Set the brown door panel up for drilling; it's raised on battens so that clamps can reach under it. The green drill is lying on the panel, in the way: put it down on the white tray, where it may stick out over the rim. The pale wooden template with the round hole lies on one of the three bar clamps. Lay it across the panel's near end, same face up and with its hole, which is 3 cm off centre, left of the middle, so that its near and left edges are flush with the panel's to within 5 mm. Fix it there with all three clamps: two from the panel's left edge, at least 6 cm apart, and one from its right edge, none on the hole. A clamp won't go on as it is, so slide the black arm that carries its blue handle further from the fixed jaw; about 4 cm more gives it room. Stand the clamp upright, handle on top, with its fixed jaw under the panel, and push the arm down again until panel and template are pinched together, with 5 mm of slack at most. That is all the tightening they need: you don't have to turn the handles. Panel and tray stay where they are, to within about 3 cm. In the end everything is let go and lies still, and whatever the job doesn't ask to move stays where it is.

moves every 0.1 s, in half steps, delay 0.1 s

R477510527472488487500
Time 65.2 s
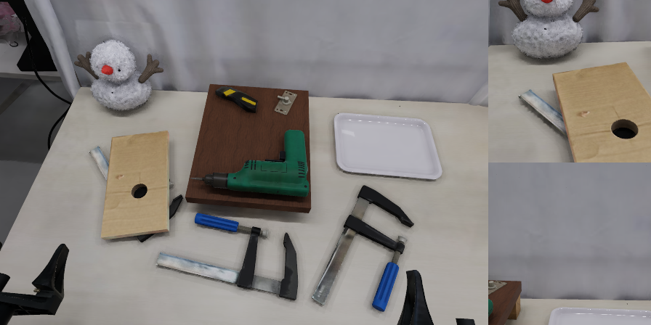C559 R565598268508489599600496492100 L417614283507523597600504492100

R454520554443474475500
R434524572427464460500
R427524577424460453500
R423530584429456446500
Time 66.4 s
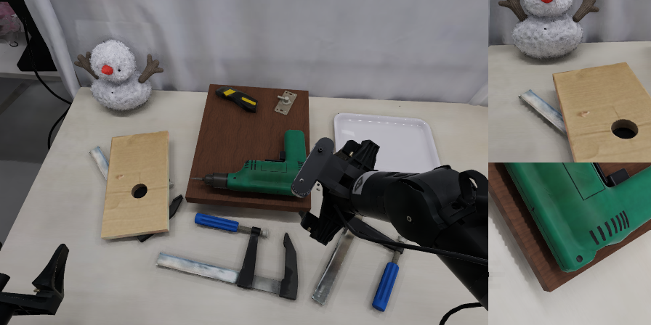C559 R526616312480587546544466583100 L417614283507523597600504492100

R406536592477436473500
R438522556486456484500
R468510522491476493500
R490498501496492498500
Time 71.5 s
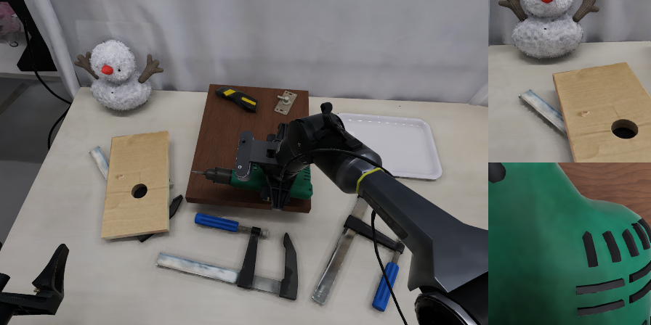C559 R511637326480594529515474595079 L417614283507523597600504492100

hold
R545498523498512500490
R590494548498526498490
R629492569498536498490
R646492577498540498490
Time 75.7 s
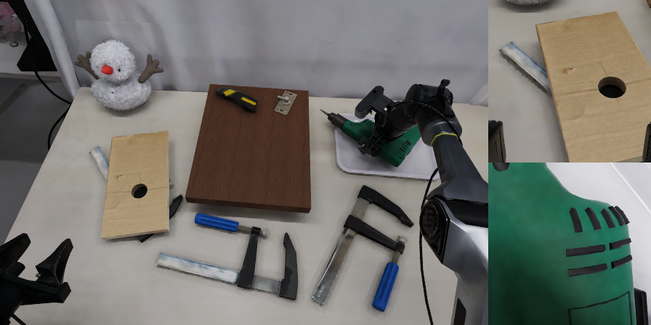C559 R583656367503593537571472564099 L422620289513552585599498486067

R500454470 L555542570439498493500
R499424460 L560550580443492499500
R499406460 L565556587446488500500
R494436436490496499460 L572564600452480502500
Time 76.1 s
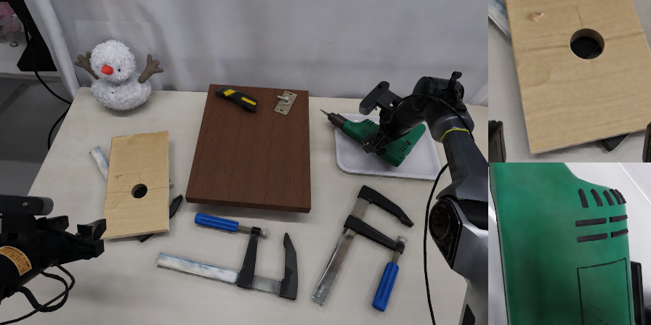C559 R583645363503593536572472564099 L431629301512578562599493490067

R487472409478492499460 L575572610458478505500
R477520378466490498460 L580576615469472508500
R473546358461486497463 L581580619477468511500
R468558351461484497476 L554552580487476508500
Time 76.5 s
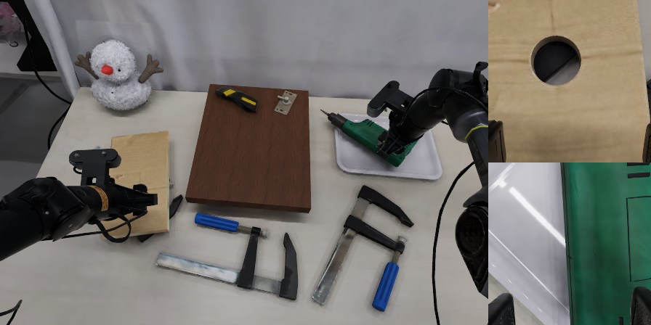C559 R581641348501597526571481568045 L442641318502589545600496503067

R468558351465482496491 L525524539495486505500
R467556357470480498500 L505504509
R469554359471480497500 L502498504
R481538410481484496500 L502498504
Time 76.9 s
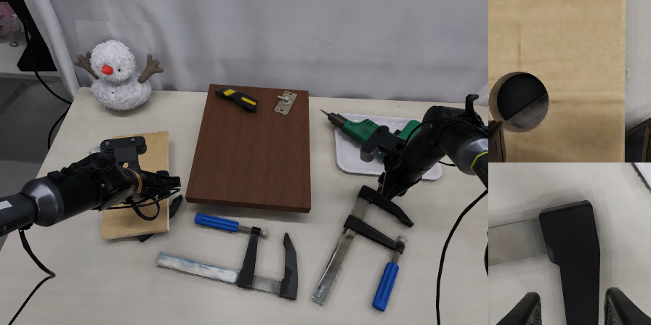C559 R575650319499600502566499575029 L447646325496591541599499511067

R491520457492488497500 L504498504
R499508492500490496500
R500506500502492496500
R500508498502492498500
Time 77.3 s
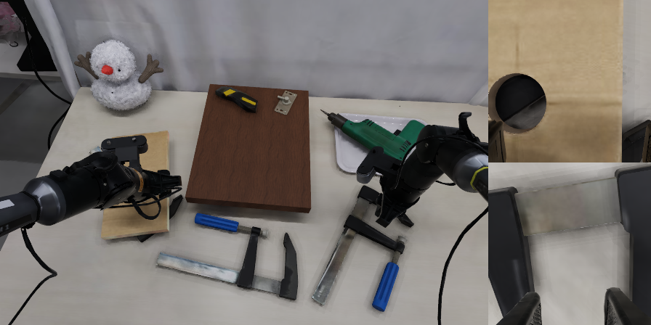C559 R573652314500600499565501576029 L447646325496591541599499511067

R500508498500492498500
R500506498500494498500
R500504498
R500504498
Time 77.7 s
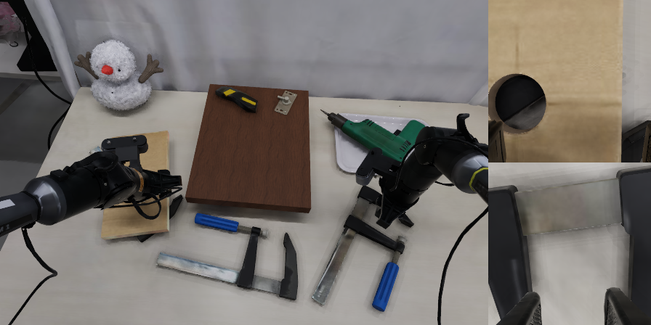C559 R573652314501600499562500578029 L447646325496591541599499511067

hold
hold
hold
L503510506
L505520511500502500500
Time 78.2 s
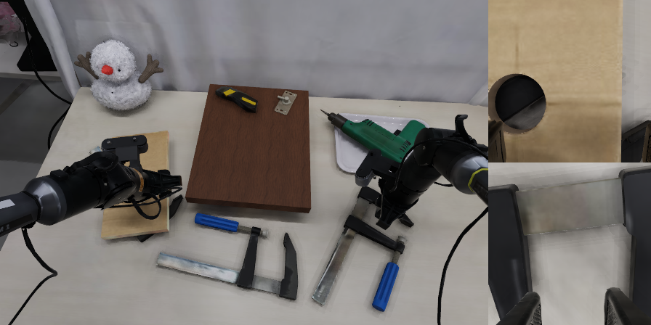C559 R573653314501600499562500578029 L447646325496591541599500512067

L508526515
L510528519
L509530521
L507532521
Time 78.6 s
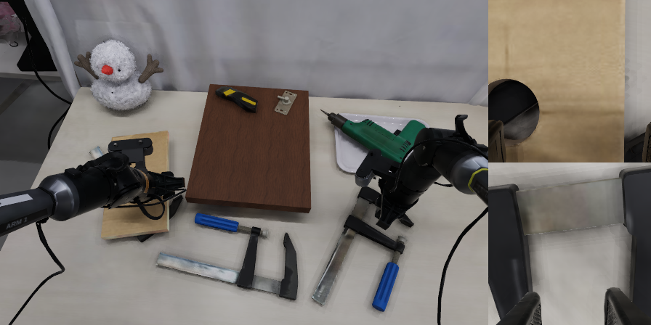C559 R573653314501600499562500578029 L448652327495591540599501511067

L503536522
L501536522
L500524516
L499510512
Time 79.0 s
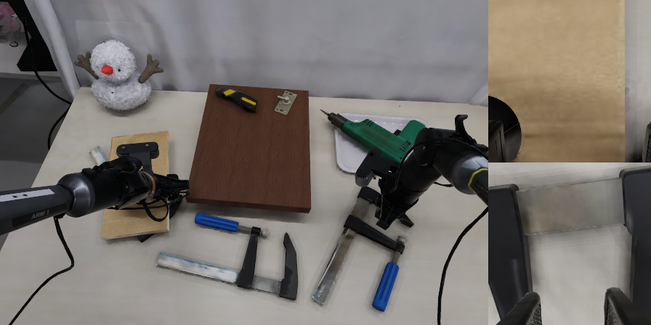C559 R573653314501600499562500578029 L449658329495591540600501510067

L501500508
L501498506
L499498506504500496460
L499498506504500496460
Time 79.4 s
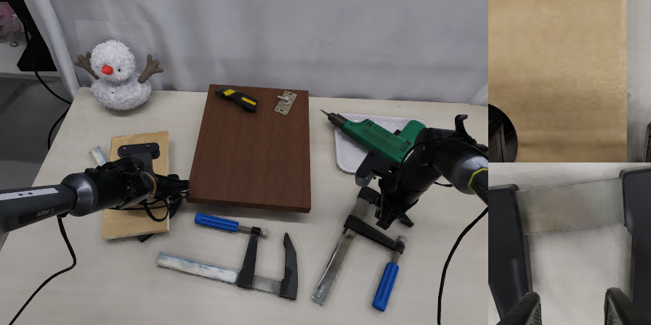C559 R573653314501600499562500578029 L449658330495591541599501510060

L500498504502500496460
L502500502502502498460
L502500500502502498460
L502484500
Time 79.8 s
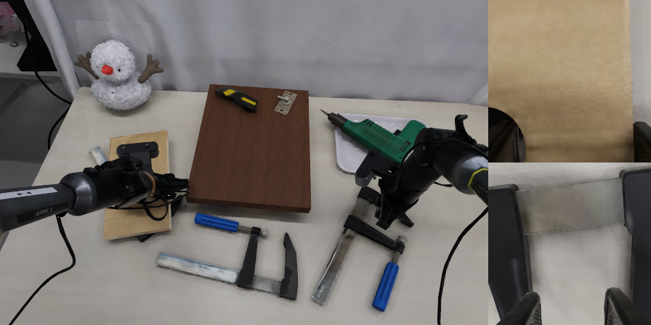C559 R573653314501600499562500578029 L449658330496591541599500510053

L502470500
L502456500
L502444502
L498450504
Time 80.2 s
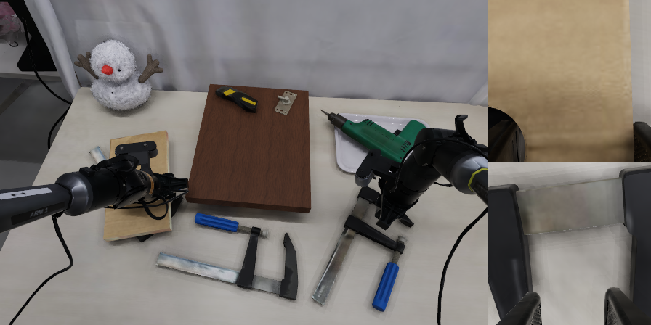C559 R573653314501600499562500578029 L449656329497592540599498511053

L499460508
L501468508
L501472508
L501472510
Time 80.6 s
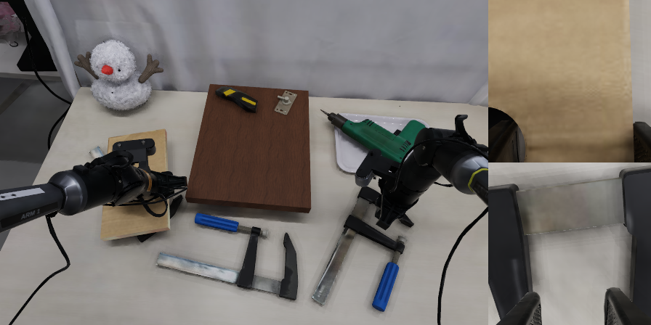C559 R573653314501600499562500578029 L449654329497592540599499511053

L501476510
L503486506
L500494502
hold
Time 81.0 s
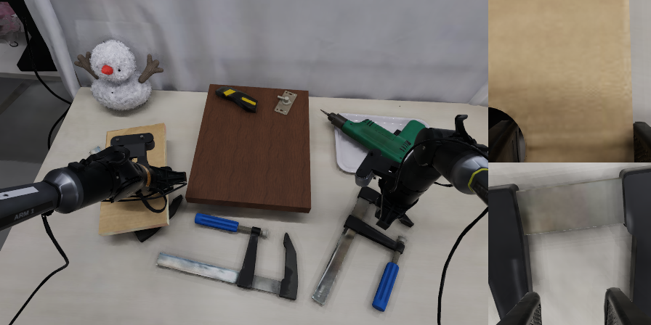C559 R573653314501600499562500578029 L449651330497591542599499510053

hold
hold
hold
L518458498500518502490
L536416496498538502490
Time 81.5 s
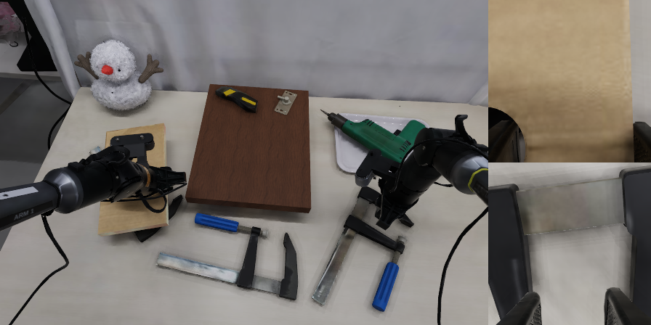C559 R573653314501600499562500578029 L449650330497591541600500508053

L556406493498558502490
L567418490498570502490
L573448487498578504490
L577470485498582504490
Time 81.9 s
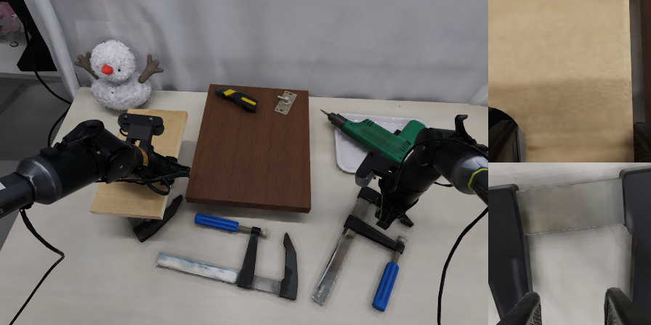C559 R573653314501600499562500578029 L458636330510592538597500474053

L581482486500584502490
L583488488500584502490
L583496490502584502490
L583500490502584502490
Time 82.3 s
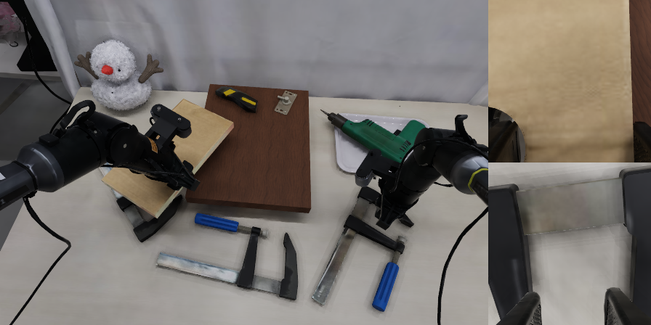C559 R573653314501600499562500578029 L469633327524593528574501433053

L583506490502584500490
L583508490500584498490
L583514488500582498490
L583518486500582498490
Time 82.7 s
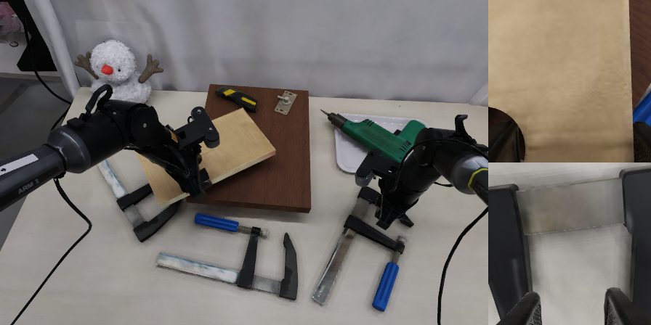C559 R573653314501600499562500578029 L480634326533593515540501408053

L577522487500576498490
L571526486500570496490
L557532487500552496490
L547536488499540494490
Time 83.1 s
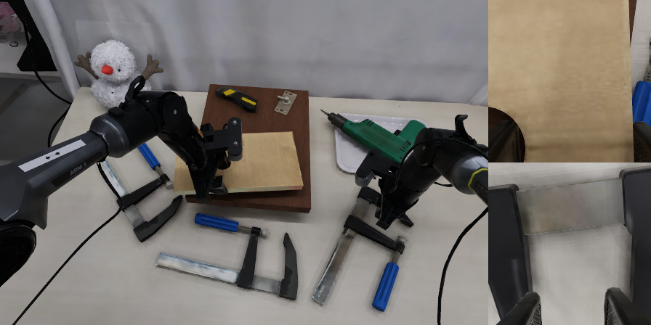C559 R573653314501600499562500578029 L491639325535594498494501400053

L533524490497520494490
L523510493497508494490
L517500494
L516496496
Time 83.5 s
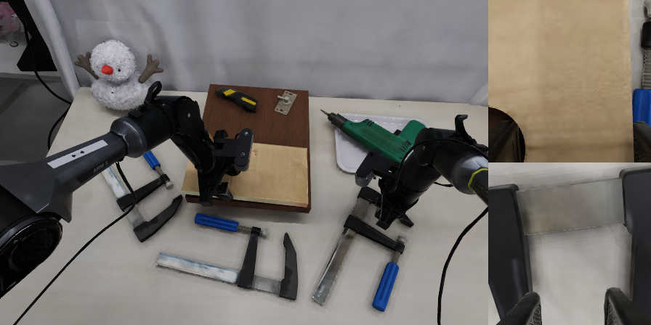C559 R573653314501600499562500578029 L493642324535594495484500401053

L516496496
L516496496
L514498496
L510500497
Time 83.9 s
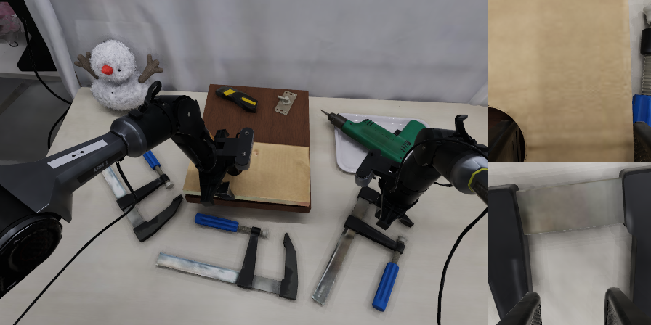C559 R573653314501600499562500578029 L495642324537593494485500401053

L504502500
hold
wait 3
L496504502504500500490
L492508503508498499490
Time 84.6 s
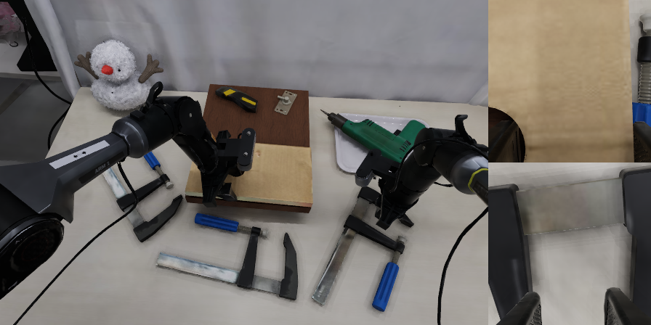C559 R573653314501600499562500578029 L495642323538593494485500401053

L490512501508498499490
L490512499508498499490
L494508499
L496506498
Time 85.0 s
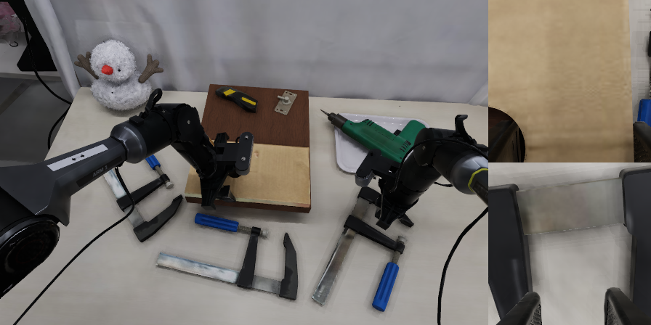C559 R573653314501600499562500578029 L494645324538592498485504401053

L496502496
L496500496
L496500496
L496500496
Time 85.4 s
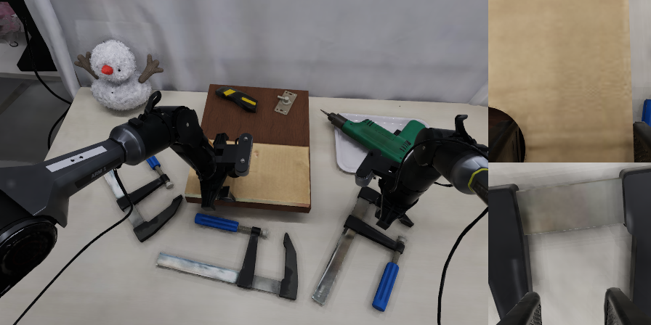C559 R573653314501600499562500578029 L494645324538592499485505401053

L496500496
L496500496
L496500496
L498500496
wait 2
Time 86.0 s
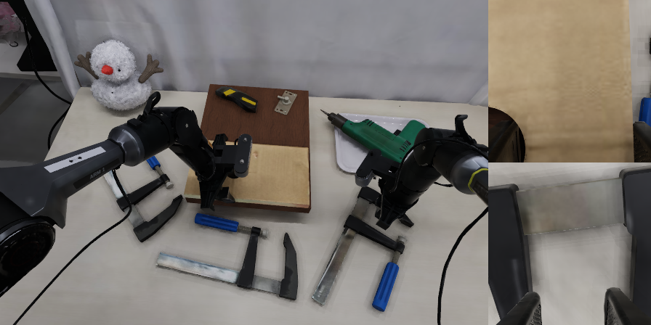C559 R573653314501600499562500578029 L494645323538592499485505401053

hold
hold
L498500502
L498500504
L499500506
L499500508
L499500506
L501500506
L501500506
L501500506
L500500504
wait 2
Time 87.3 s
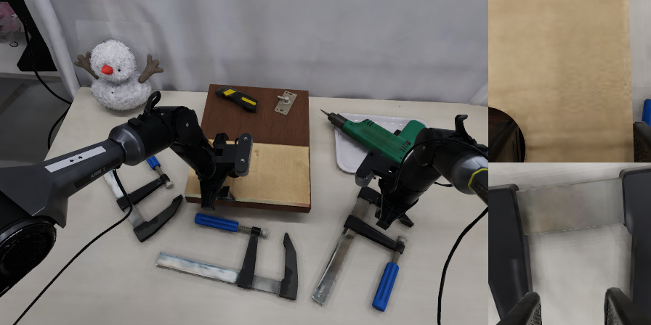C559 R573653314501600499562500578029 L494645324539592499485505401053

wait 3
L498500500
hold
L498500498500502502490
L498500498
hold
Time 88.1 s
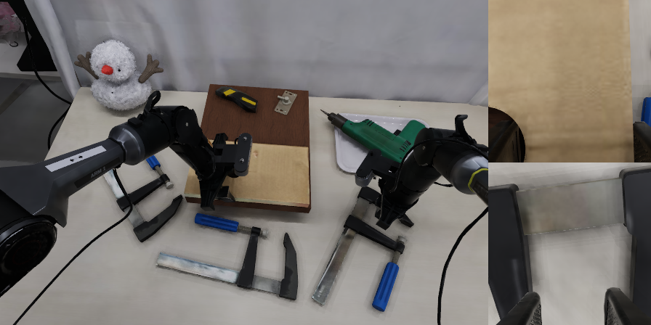C559 R573653314501600499562500578029 L494645324538592499485505401053

hold
hold
hold
L498500500500502500514
L498500500500502500513
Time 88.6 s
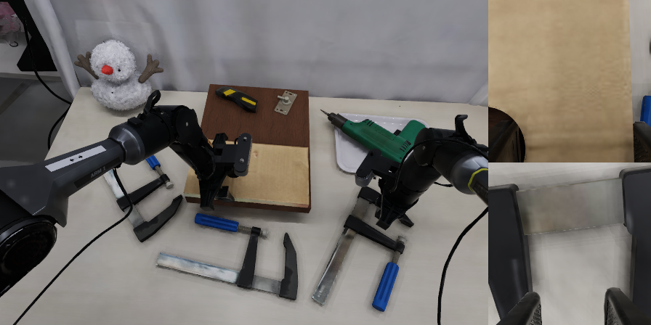C559 R573653314501600499562500578029 L494645324538593499485505401054

L500500498500502500510
L495510493
L495518491494500503500
L495518491494500503500
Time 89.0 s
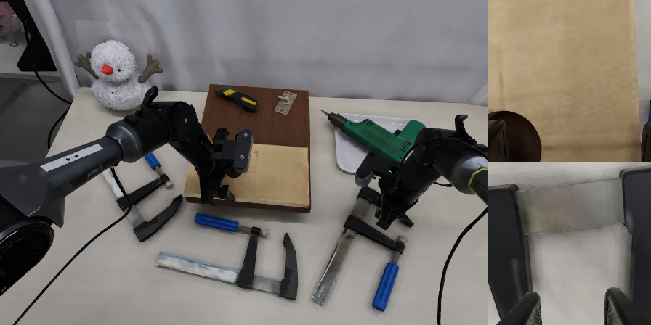C559 R573653314501600499562500578029 L495642325539592501484508402064

L491496491494500503500
L489472491
L489458493
L490444499
L488446501
L484452502500496502500
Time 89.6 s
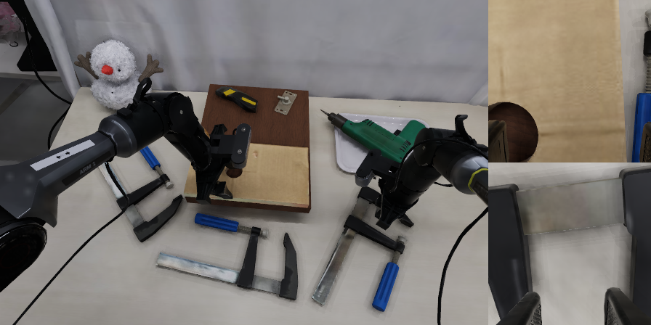C559 R573653314501600499562500578029 L493636324539592499483506402064

L437474493496476515464
L392490487491456525464
L355514481488438534478
L343532480484430538500
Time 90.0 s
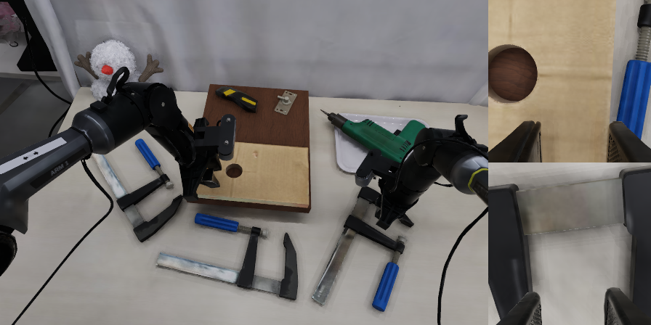C559 R573653314501600499562500578029 L480633323530596502502502400029

L347554486484424538500
L354568491484420536500
L363584498486418534500
L369594503488416532500
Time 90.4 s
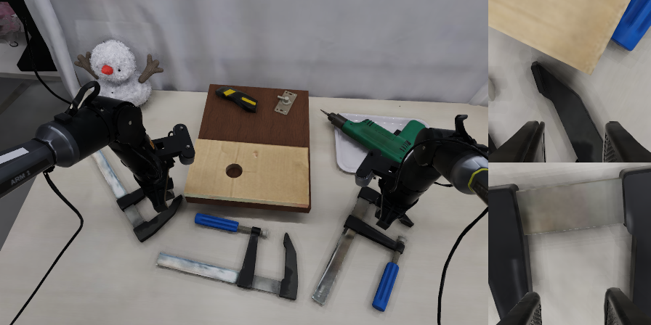C559 R573653314501600499562500578029 L455643320508600499544496410029

L416566506494444521500
L458538503497470512500
L488514503501492506500
L496506502
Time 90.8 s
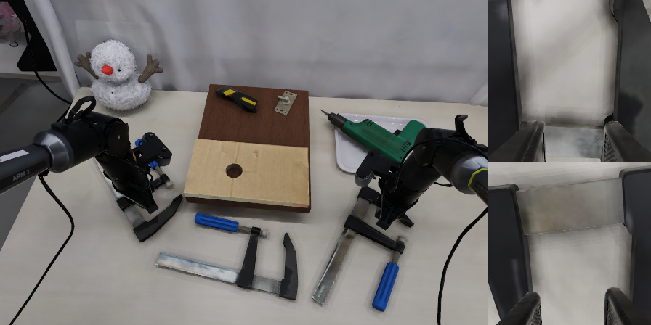C559 R573653314501600499562500578029 L444650321499600497565498424029

L498506500
L498506500
L498506500
L500504498
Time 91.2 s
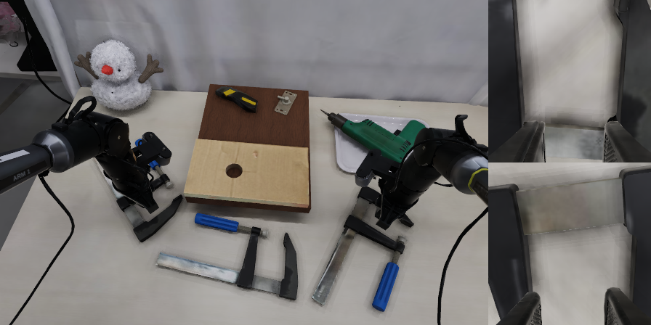C559 R573653314501600499562500578029 L444651321499600498565499424029

hold
hold
hold
hold
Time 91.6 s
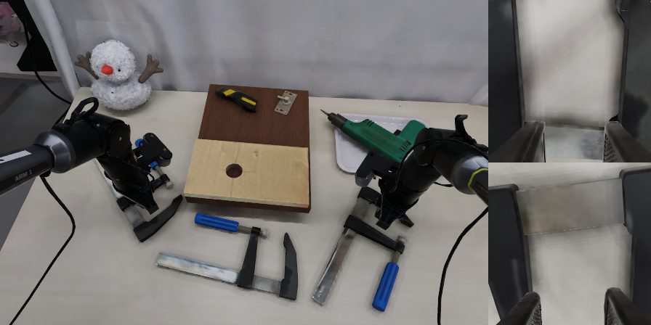C559 R573653314501600499562500578029 L444651321498600498565500424029

hold
R498516504
R497532508
R497552506
R498566502
R498554498
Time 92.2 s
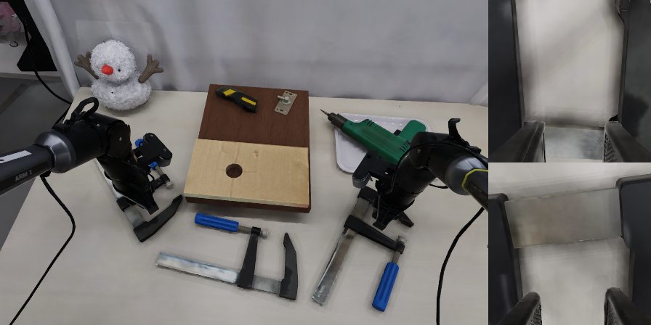C559 R573659315501600500562500579029 L444651321498600498565500424029

R498538500
R498520500500498500540
R498510500500498500540
R500508498498500500540
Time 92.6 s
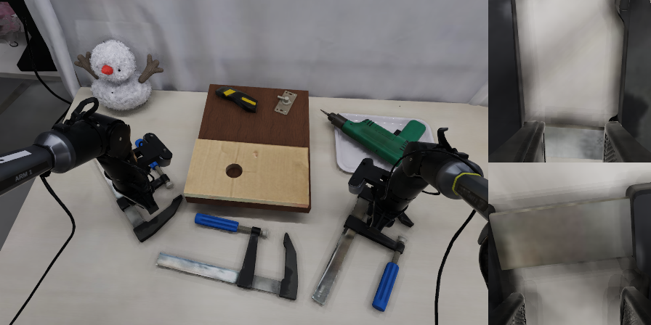C559 R573662315501600500562500579061 L444651321498600498565500424029

R500508498498500500529
R500508496498500500517
R499508494496500500507
R499508494
